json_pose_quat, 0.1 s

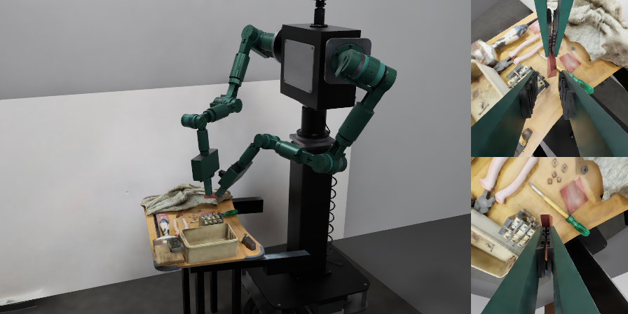R 382 -68 149, -7 6 -100, -70 -71 0, 3. L 345 -25 159, 40 -40 -82, -70 -71 0, 25. Camera 900 1677 966, -32 -88 -34, -94 34 0
{"right": {"position": [0.382, -0.068, 0.149], "rotation": [0.014, -0.925, 0.378, 0.041], "gripper": 0.003}, "left": {"position": [0.345, -0.025, 0.159], "rotation": [0.113, 0.883, -0.364, 0.274], "gripper": 0.025}}

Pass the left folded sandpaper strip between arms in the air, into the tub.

{"right": {"gripper": 0.000}, "left": {"position": [0.349, -0.034, 0.151], "rotation": [0.115, 0.882, -0.366, 0.275], "gripper": 0.000}}
